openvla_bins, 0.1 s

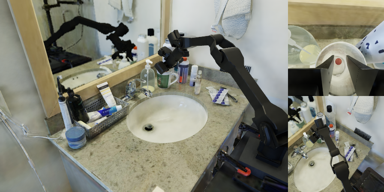R 108 -145 1084, -40 42 82, 69 -45 57, 25. Camera 524, -1 -86 -51

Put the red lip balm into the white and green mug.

128 128 128 128 129 128 82
